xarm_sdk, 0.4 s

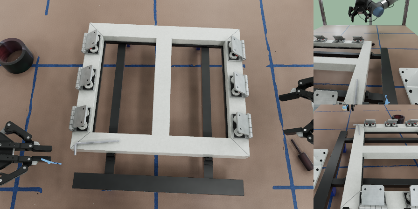R 341 -291 227, 4 74 -67, 100 -5 0, 76. L 263 248 201, 3 -89 -45, -100 -4 0, 16. Camera 154 9 798, 35 -2 -94, -1 -100 1
right.set_servo_cartesian([341.4, -291.2, 227.0, 179.9, -47.9, 86.9])
right.set_gripper_position(741)
left.set_servo_cartesian([262.8, 247.9, 201.2, -179.5, -63.1, -88.4])
left.set_gripper_position(155)

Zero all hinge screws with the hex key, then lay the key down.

right.set_servo_cartesian([341.4, -291.4, 226.7, 180.0, -48.0, 86.9])
right.set_gripper_position(738)
left.set_servo_cartesian([262.7, 258.8, 210.7, -179.4, -63.2, -88.5])
left.set_gripper_position(156)
